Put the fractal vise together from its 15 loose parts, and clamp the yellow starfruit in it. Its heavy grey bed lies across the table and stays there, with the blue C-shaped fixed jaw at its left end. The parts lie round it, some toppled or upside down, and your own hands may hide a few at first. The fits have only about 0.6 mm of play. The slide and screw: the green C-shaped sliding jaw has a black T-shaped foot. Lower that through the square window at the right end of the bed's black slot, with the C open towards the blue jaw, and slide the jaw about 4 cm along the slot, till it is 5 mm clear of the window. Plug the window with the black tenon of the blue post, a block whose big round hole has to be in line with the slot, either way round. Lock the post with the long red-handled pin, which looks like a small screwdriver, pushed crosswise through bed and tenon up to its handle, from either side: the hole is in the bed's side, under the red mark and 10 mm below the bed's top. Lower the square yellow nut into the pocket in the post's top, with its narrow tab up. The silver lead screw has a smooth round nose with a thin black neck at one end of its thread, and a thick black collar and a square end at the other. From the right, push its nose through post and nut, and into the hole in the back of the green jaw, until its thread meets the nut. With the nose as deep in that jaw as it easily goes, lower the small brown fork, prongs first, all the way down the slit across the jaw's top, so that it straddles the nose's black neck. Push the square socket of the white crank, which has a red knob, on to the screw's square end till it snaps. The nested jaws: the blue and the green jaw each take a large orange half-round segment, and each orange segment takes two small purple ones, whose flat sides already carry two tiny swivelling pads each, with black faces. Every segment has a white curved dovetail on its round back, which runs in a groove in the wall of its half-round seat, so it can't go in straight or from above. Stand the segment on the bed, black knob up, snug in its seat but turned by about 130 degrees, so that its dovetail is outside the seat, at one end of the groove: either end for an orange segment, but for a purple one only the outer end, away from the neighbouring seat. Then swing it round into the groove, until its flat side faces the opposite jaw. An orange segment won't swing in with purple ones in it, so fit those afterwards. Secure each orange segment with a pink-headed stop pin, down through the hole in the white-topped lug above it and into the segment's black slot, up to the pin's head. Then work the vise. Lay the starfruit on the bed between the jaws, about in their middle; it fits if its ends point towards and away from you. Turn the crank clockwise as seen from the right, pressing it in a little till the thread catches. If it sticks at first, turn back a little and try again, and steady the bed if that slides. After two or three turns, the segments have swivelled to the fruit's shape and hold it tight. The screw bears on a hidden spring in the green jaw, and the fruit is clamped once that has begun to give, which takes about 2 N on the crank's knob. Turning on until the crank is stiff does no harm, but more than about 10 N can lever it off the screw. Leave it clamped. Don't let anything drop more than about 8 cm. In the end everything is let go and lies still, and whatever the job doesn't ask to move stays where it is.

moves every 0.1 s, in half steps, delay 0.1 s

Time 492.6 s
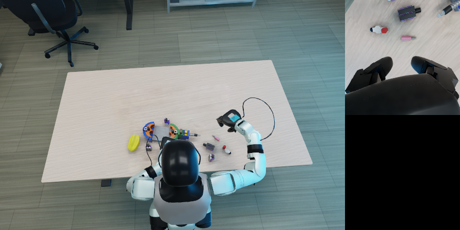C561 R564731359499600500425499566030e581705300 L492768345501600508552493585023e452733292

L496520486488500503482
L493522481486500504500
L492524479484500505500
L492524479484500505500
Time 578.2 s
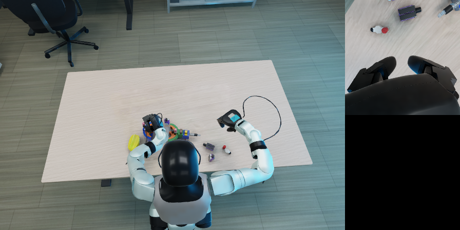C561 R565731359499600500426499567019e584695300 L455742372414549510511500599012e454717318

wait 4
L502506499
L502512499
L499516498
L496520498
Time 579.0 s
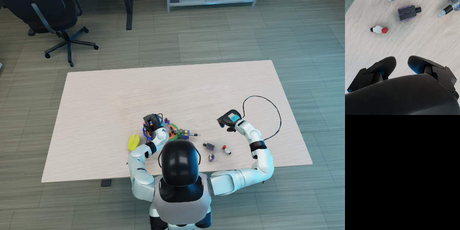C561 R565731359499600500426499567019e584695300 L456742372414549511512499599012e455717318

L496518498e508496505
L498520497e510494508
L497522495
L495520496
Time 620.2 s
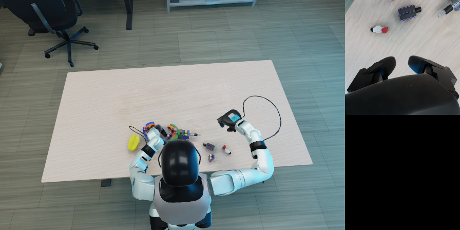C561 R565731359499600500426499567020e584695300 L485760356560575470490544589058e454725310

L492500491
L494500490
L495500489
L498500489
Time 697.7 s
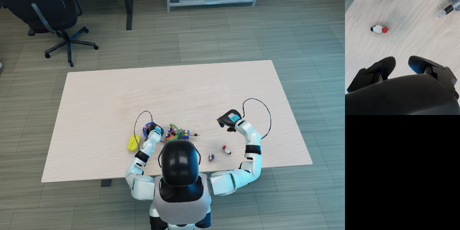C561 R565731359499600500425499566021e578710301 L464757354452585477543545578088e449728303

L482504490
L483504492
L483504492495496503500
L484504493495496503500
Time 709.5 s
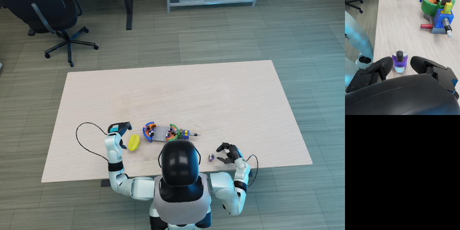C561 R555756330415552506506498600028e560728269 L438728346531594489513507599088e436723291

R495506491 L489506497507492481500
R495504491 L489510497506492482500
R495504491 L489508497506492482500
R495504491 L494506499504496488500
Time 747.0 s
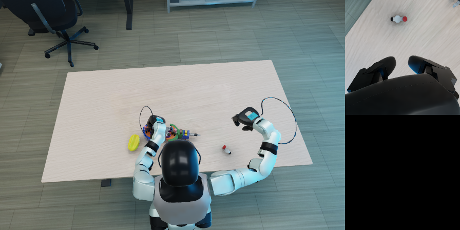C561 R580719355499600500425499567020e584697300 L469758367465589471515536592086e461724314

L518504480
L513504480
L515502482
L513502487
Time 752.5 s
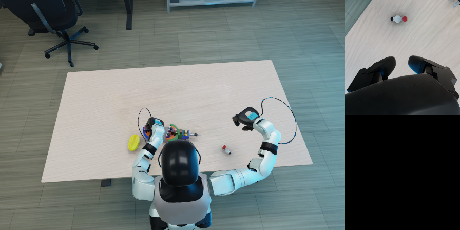C561 R580719355499600500425499567020e584697300 L467758364465589470517538591086e458725312

L520492502
L518474503
L514460503
L506448501500508500500
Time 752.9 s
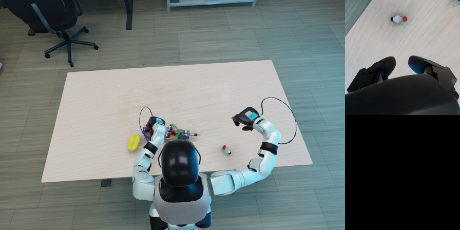C561 R580719355499600500425499567020e584697300 L469755364465589470517538591086e458724313

L500442500500514500500
L492444495497524499468
L490450492494534499468
L485460491493542500476
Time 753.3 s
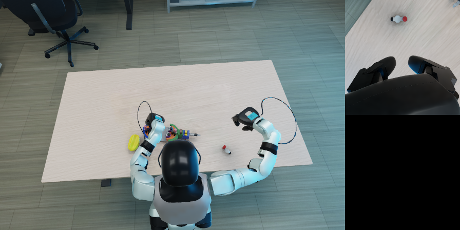C561 R580719355499600500425499567020e584697300 L467746364461588473523538589075e454721314

L484466489493546500488
L485474488492550498495
L484480489493550497500
L487488487492548498500
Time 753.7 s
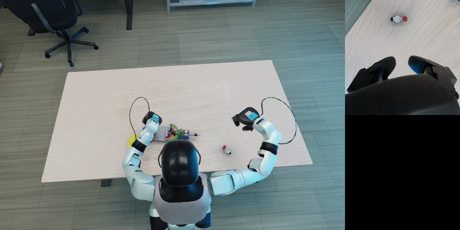C561 R580719355499600500425499567020e584697300 L462740363453586480544542579059e446718313

L485492488492546498500
L485494488492546498500
L482496485491546496500
L480500487491548496500
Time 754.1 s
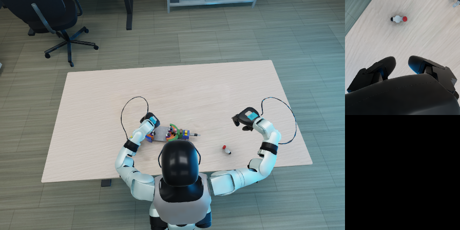C561 R580719355499600500425499567020e584697300 L458738361447584490562546564059e440714311

L482502485491548496500
L480504487491546496500
L483504487492544495500
L481508488492544495500
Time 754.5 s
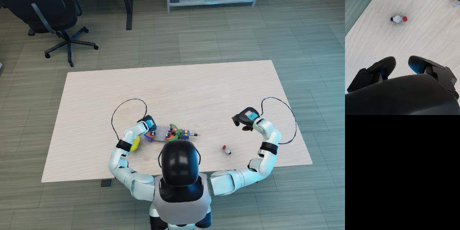C561 R580719355499600500425499567020e584697300 L453739359444583501575550543059e435709309

L480512487491544496500
L478518488492546498500
L474524485491546501500
L473536486491546501500
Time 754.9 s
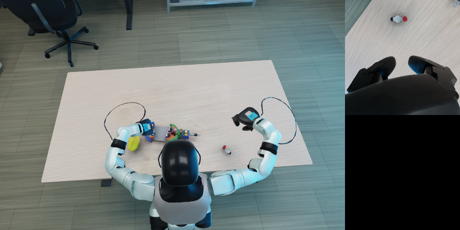C561 R580719355499600500425499567020e584697300 L450741357447584512584551519059e433706308

L473544486491544501500
L474550488492532503500
L482546490494522501500
L487540494496514498500
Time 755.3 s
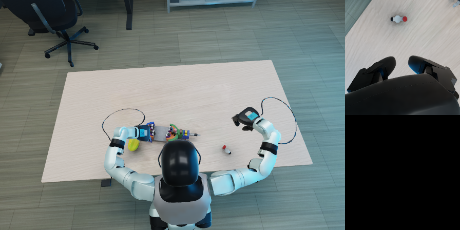C561 R580719355499600500425499567020e584697300 L446749356449583522585553497059e433705308

L492536495496512498500
L497526495496508498500
L500522496498504497500
L501518497
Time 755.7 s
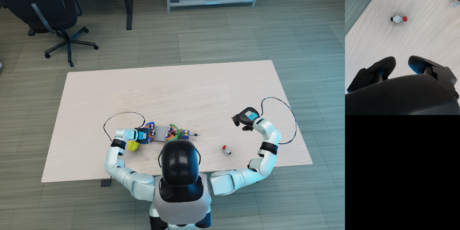C561 R580719355499600500425499567020e584697300 L444754355450583524584554490059e433706308

L501518497497502495500
L501518497e499492503
L501518497e499490503
L501516494499500494500
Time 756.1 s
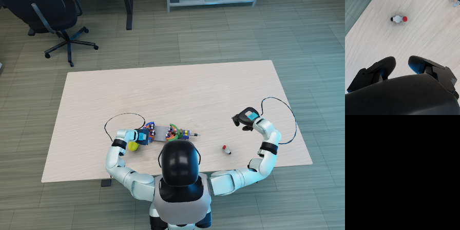C561 R580719355499600500425499567020e584697300 L444757355450583525583554487059e433706308

L503510493499498494500
L503502498
L504502495
L502502496
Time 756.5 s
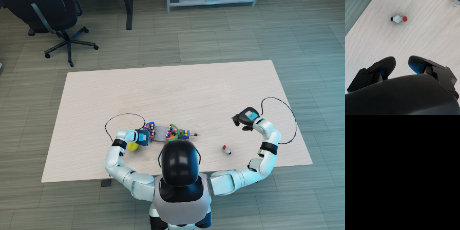C561 R580719355499600500425499567020e584697300 L444758355450583526583554487059e433705309

L502500496
hold
hold
hold
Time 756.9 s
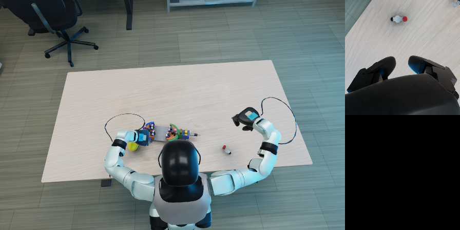C561 R580719355499600500425499567020e584697300 L444759355451584525584553487059e433705308

hold
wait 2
L497506499
L494510501
L489516505
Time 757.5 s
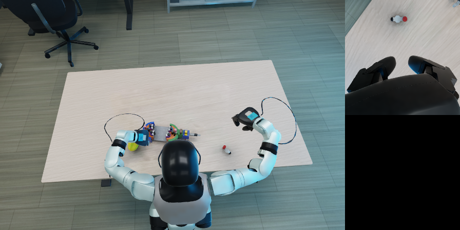C561 R580719355499600500425499567020e584697300 L444759354453585524585551488059e433705308

L487520506
L490518506501500502500
L491512505e504490510
L493512507e504488510
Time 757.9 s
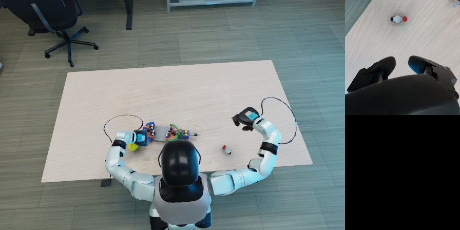C561 R580719355499600500425499567021e584697300 L442762355452585523585551488059e434706309

L495514503
L494518501
L499512503
L499508506
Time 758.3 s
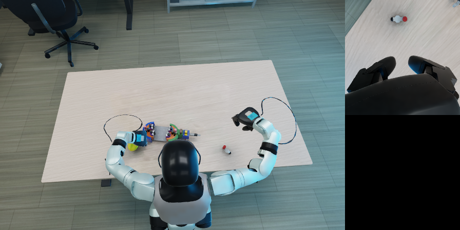C561 R580719355499600500425499567021e584697300 L441764355452585523585551489059e434705310

L498504504501502502460
L500502504501502502460
L500500504501502502460
L500500504501502502465
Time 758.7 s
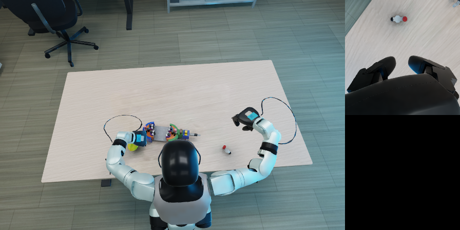C561 R580719355499600500425499567021e584697300 L440764355453585523586550489039e434705310

L500500504501502502465
L499498503501502502466
hold
hold
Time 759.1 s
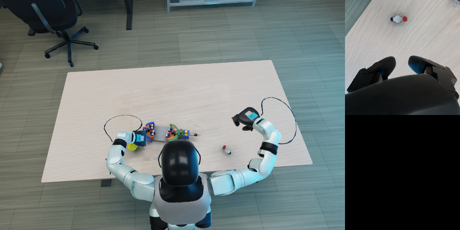C561 R580719355499600500425499567021e584697300 L440764356453585523585551489038e435705310

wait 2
L500492500
L500486500
L503460501
L503440501
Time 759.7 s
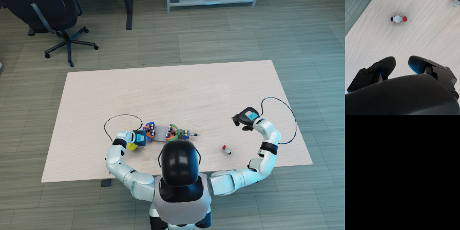C561 R580719355499600500425499567021e584697300 L440763356452584524585552488038e434704310

L517412504499496494490
L528398504498496489490
L547398508498494485490
L557406509497494483490
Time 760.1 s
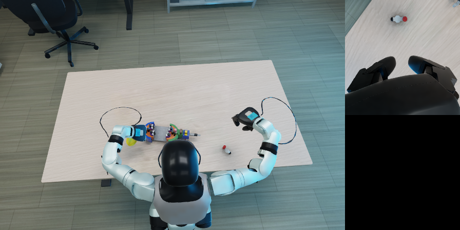C561 R580719355499600500425499567021e584697300 L442747358452585524585551490038e432698311

L569430513496492479490
L576448516497492476490
L560468513497492480490
L563480518499492479490
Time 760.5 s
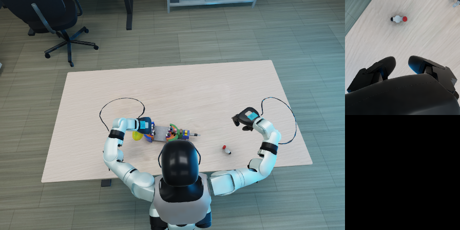C561 R580719355499600500425499567021e584697300 L453736361459589522590543494038e435695314

L572490521498490478490
L565494521499490479490
L562504520500490481490
L563512522502490480490
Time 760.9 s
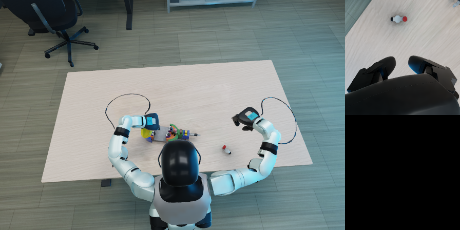C561 R580719355499600500425499567021e584697300 L463735364467592519594534498038e439696318

L570518522501490478490
L543512516499492484490
L532516513500494488490
L527520509499494491490
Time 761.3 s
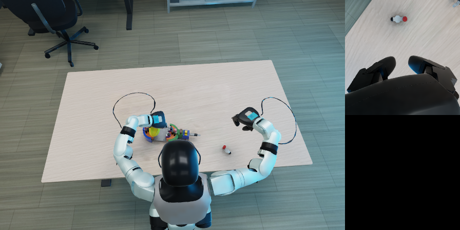C561 R580719355499600500425499567021e584697300 L472738367474595518596526503038e443700320

L529524508499496491490
L521520508500496493490
L518516506500498493490
L515514505
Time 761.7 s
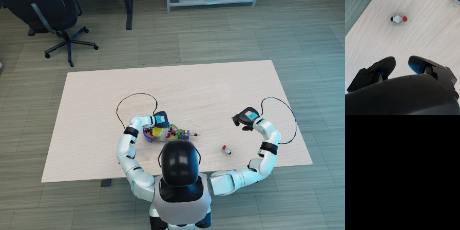C561 R580719355499600500425499567021e584697300 L476742369477596517597522505038e445702321

L514514503
L511514503
L510514501500498496490
L510514501
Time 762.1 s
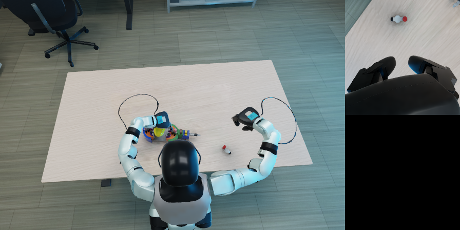C561 R580719355499600500425499567021e584697300 L478744369478596517598521506038e446703321

L509508499
L507502500
L504500500
L504500500
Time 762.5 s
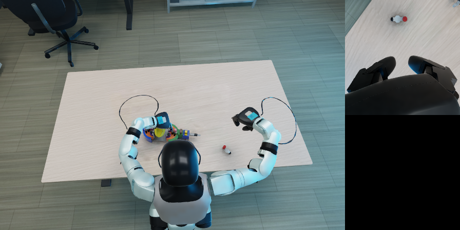C561 R580719355499600500425499567021e584697300 L478745369479596517598521507038e447704321

L506500499
L506498499
L506498499
L504498500
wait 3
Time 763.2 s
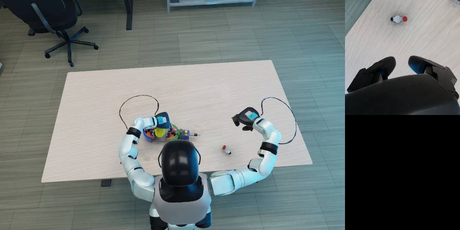C561 R580719355499600500425499567021e584697300 L478745369479596517598520506038e447704321

hold
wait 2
L499506503500504500490
L499510506500508500490
L497514507502508503490
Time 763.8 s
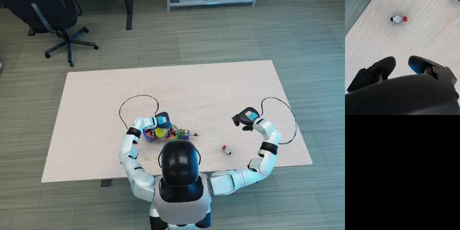C561 R580719355499600500425499567021e584697300 L479746369481597516598518505038e447704322

L493518504500506504490
L495518503
L495516503
L495516503
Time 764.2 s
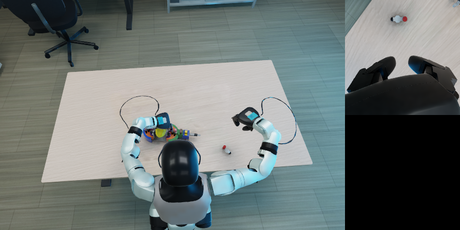C561 R580719355499600500425499567021e584697300 L479748370482597517598518502038e449704323

L497516502
L497514502
L496516500
L496520500
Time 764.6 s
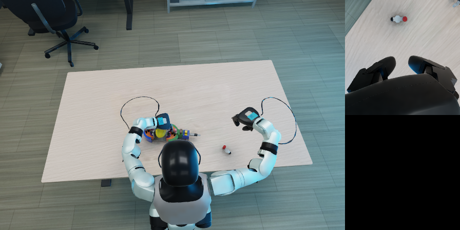C561 R580719355499600500425499567021e584697300 L479750370482597517598518502038e450704323

L496518500
L494518501
L493518500
L494518499
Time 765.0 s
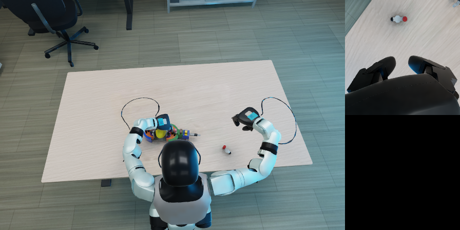C561 R580719355499600500425499567021e584697300 L479753370482597517598518502038e451705323

L494516499
L496516500
L496516500
L494516499
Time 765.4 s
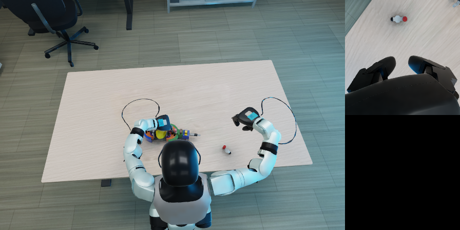C561 R580719355499600500425499567021e584697300 L479755370482597517598518502038e451706323

L494516499
L494516499
L496514500
L494514499
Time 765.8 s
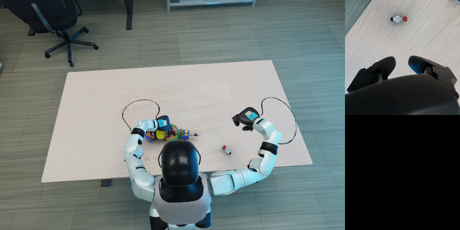C561 R580719355499600500425499567021e584697300 L479756370483597518598517502038e452706323

L493514497500502507490
L500500500500500500490
hold
hold
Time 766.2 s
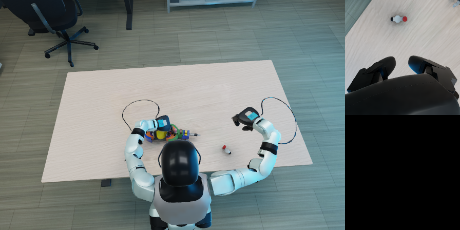C561 R580719355499600500425499567021e584697300 L480756371483597518599516502038e452706323

hold
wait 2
L500502500501500502519
L500502500500500500519
L500502500500500500516
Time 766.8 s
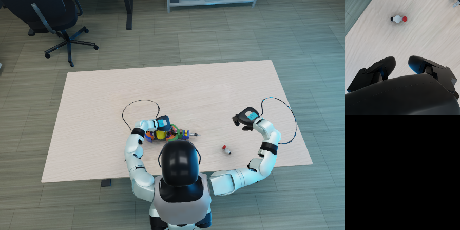C561 R580719355499600500425499567021e584697300 L480756371483597518599517503039e452706323

L499502498500500500510
L500502500500502500508
L500500500500502500507
L502502499500500500507
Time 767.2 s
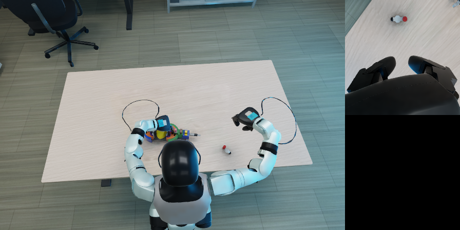C561 R580719355499600500425499567021e584697300 L479756371483597518599516503044e452706323

L502500499501500502506
L502500499501500502506
L502502499500500500506
L502502499499500498506
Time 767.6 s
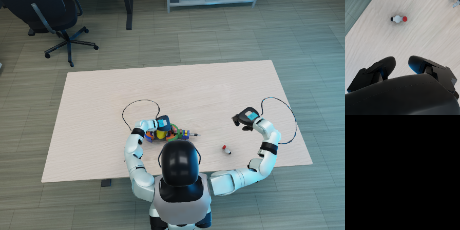C561 R580719355499600500425499567021e584697300 L479756371482597519598518502045e452706323

L502502499499500498506
L502502499499500498506
L500500500500500500506
L500500500500500500505
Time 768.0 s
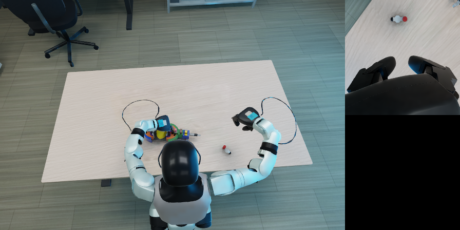C561 R580719355499600500425499567021e584697300 L479756371483597518599517503045e452706323

R497498495503500498500 L502494499498500501505
R494496490507500496500 L502488496500500500506
R487486482514500489540 L506472494500502500506
R479476478524500485540 L509458492501502497505
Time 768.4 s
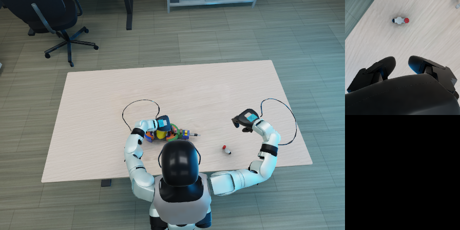C561 R580720353500600500425500567024e584698297 L479756370482597518598518503046e452706323

R473474472531498478540 L506446491499498498505
R470466471537498477533 L508438490500496496505
R473486467538500474525 L494444487497486492505
R473506465537502472517 L483454484496478486505
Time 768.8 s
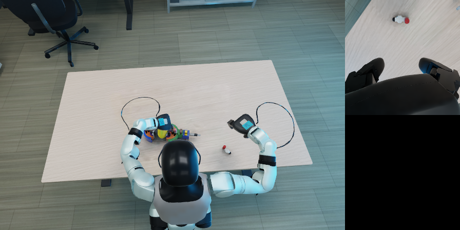C561 R575718347511598514424499565059e585703287 L480748368482597516598518504046e447705321

R481536469532502476511 L473466486495470484505
R485554476527500479508 L471468487496468482505
R493550485517500482506 L479474492498474485505
R496560486509500485506 L479476497499478487505
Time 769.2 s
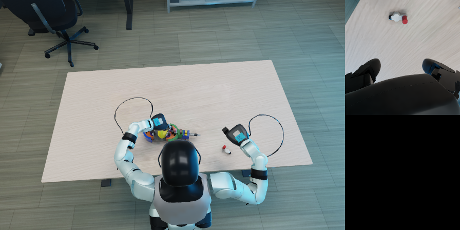C561 R571724341521593531424495565068e579715278 L475745365487599509598511519046e441707316

R495570489507500489505 L479478497498478489505
R493588485505500490505 L472482494497476488505
R496562490502500492500 L483484496499484491505
R496562490499498491500 L482482497499482491505
